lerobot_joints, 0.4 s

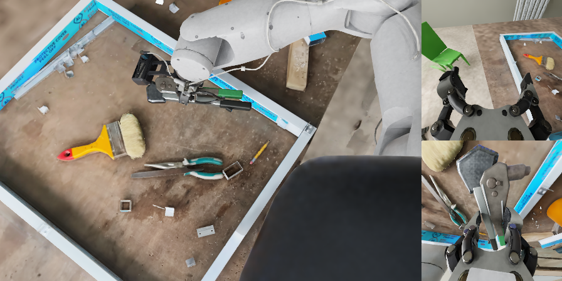R joints -160 32 156 -98 7 28 65, 454 -301 118, 18 -1 -98, 22 -97 5, 49. L joints 84 -85 -122 -126 51 -32 -62, 457 338 259, 92 -27 -27, -27 -96 4, 121. Camera 211 25 945, 15 -28 -95, -88 -48 0
{"right_j1.pos": -160.3, "right_j2.pos": 32.4, "right_j3.pos": 156.0, "right_j4.pos": -98.3, "right_j5.pos": 7.0, "right_j6.pos": 27.9, "right_j7.pos": 65.0, "right_grip.pos": 41, "left_j1.pos": 83.8, "left_j2.pos": -85.4, "left_j3.pos": -122.2, "left_j4.pos": -126.1, "left_j5.pos": 50.5, "left_j6.pos": -32.3, "left_j7.pos": -62.1, "left_grip.pos": 100}

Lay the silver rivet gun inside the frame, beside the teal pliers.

{"right_j1.pos": -165.0, "right_j2.pos": 35.4, "right_j3.pos": 155.2, "right_j4.pos": -96.6, "right_j5.pos": 7.4, "right_j6.pos": 29.5, "right_j7.pos": 59.9, "right_grip.pos": 4, "left_j1.pos": 83.8, "left_j2.pos": -85.4, "left_j3.pos": -122.2, "left_j4.pos": -126.1, "left_j5.pos": 50.5, "left_j6.pos": -32.3, "left_j7.pos": -62.1, "left_grip.pos": 100}
